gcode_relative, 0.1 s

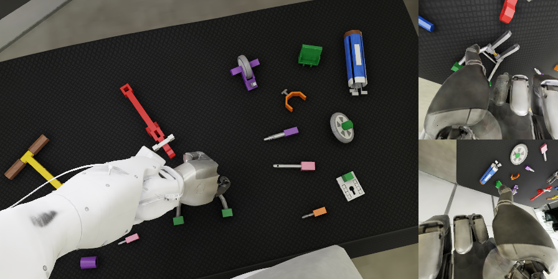R 469 -485 312, 27 -1 -96, -91 33 -26, 94, tips -57 -45 198, -59 -158 197, -20 -77 100, 0 -78 94, 18 -84 82. L 392 55 52, 42 -4 -91, -9 -100 0, 95, tips -57 45 195, -59 157 195, -22 77 101, -3 78 96, 16 84 85. Camera 239 62 940, 25 -6 -97, -24 -97 0

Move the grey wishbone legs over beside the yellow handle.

T2 G91 G1 X-0.2 Y0.0 Z0.6
